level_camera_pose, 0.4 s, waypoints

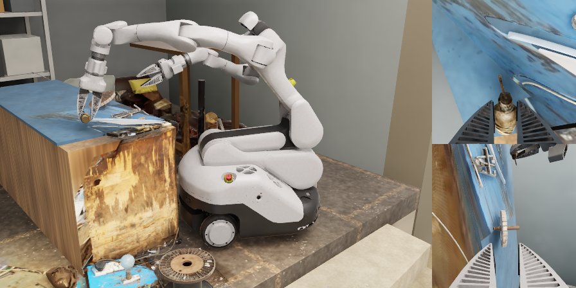R -371 451 2161, -86 34 -38, -31 -94 -13, 42. L -532 507 1724, -28 96 -7, 92 29 28, 38. Base. Camera 1133, 0 34 94, 100 0 0
R407613790414534462469406487042 L367627681472596493592529528038 B500500500

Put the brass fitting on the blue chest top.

R407613790414534462469406487043 L367631682472596492592529526000
